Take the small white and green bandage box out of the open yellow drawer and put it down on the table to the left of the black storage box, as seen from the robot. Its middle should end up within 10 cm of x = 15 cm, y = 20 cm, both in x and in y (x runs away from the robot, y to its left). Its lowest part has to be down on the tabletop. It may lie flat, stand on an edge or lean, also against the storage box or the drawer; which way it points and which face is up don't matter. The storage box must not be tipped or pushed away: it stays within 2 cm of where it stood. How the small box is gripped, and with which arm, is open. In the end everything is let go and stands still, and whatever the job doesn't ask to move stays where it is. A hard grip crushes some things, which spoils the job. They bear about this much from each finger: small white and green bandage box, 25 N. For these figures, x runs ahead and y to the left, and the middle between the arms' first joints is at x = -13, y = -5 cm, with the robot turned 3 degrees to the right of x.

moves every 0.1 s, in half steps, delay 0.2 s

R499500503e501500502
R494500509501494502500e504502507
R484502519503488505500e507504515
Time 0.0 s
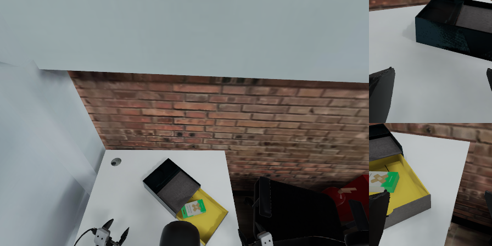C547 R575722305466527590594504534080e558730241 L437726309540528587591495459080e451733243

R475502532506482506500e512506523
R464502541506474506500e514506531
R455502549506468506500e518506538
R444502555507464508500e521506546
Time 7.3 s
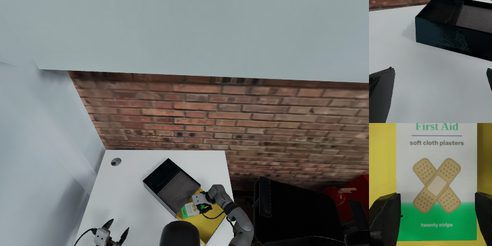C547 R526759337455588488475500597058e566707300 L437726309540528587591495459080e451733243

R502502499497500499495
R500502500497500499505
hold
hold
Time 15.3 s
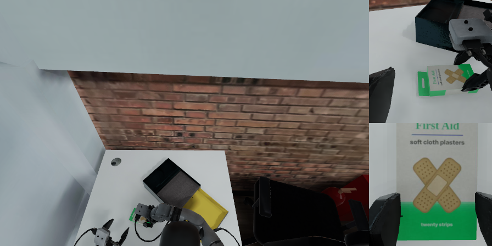C547 R459760323457589513529501596058e517707304 L437726309540528587591495459080e451733243

R491502496
R495502496
R497502495
R497502495
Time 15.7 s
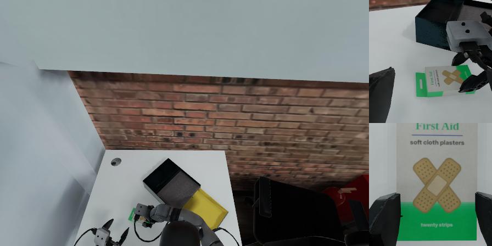C547 R458760323456589513529501596058e517707303 L437726309540528587591495459080e451733243

R497502495
R497502495
R497502495
R499502494
R500502496499498498522
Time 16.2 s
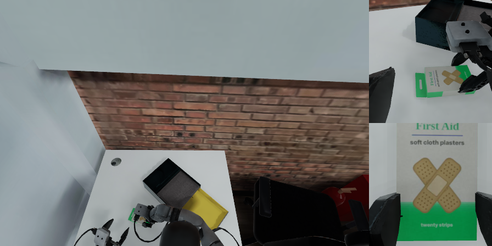C547 R458760323455589513529501596058e517707303 L437726309540528587591495459080e451733243

R499502494499498498522
R497500495500498500515
R495496499
R496496498
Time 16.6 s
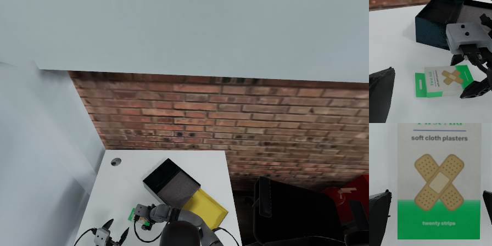C547 R458761323456589512529501596079e516707303 L437726309540528587591495459080e451733243

hold
hold
R504468500
R508436498
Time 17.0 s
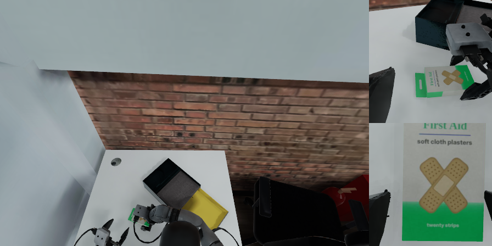C547 R458760322456589512528501596079e517706303 L437726309540528587591495459080e451733243

R521400492499500510500
R529382482501498521500
R521414485501498518500
R505452485500496512500
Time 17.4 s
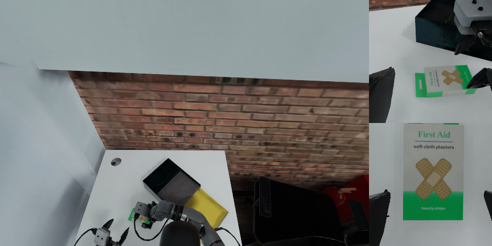C547 R462747323453587515530499595079e520705306 L437726309540528587591495459080e451733243

R499484494
R497492495
R499496498
R499496498
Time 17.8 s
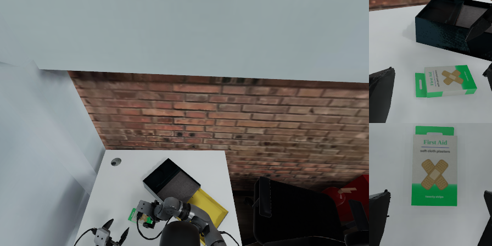C547 R463742322449585515528500596079e524706307 L437726309540528587591495459080e451733243

hold
hold
hold
hold
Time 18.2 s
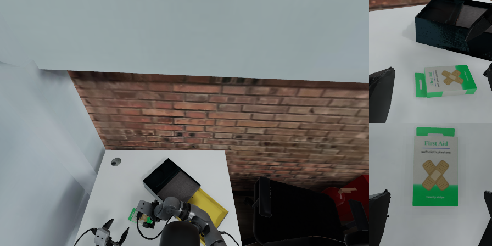C547 R462742321449585514528501596079e524706307 L437726309540528587591495459080e451733243

hold
hold
hold
hold
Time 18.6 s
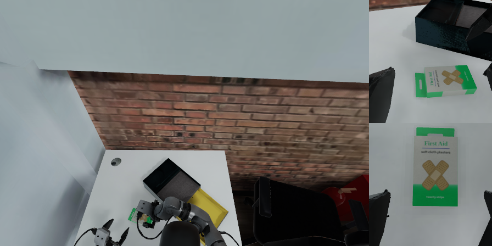C547 R462742321449585514528501596079e524706307 L437726309540528587591495459080e451733243

hold
hold
hold
hold
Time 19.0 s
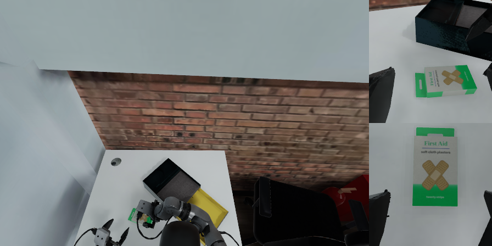C547 R462742321449585514528501596079e524706307 L437726309540528587591495459080e451733243

hold
hold
hold
hold
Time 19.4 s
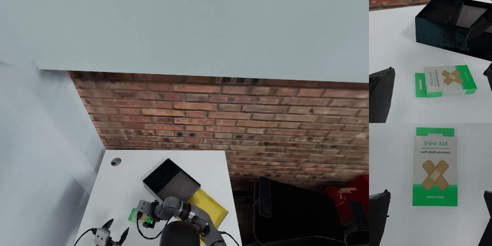C547 R462742321449585514528501596079e524706307 L437726309540528587591495459080e451733243

done
